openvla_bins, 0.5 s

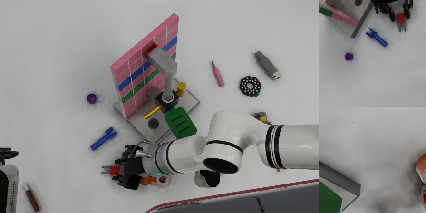R -85 136 821, -56 24 79, -10 93 -35, 29. L -273 106 696, 12 -11 99, -10 99 12, 30. Camera 831, 0 -36 -93

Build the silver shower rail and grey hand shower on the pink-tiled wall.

128 126 121 128 128 128 0 135 121 127 130 133 127 127
